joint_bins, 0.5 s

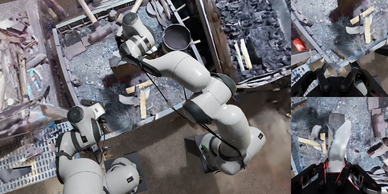R joints 28 44 -2 -71 1 116 -68, 674 34 283, 2 0 -100, 100 7 2, 58. L joints 11 -24 -2 -168 3 144 30, 325 359 268, 0 3 -100, -39 -92 -3, 84. Camera 198 92 1304, 18 -5 -98, -25 -97 0

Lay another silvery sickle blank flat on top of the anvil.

128 129 128 127 128 130 128 51 127 134 127 131 128 130 131 237
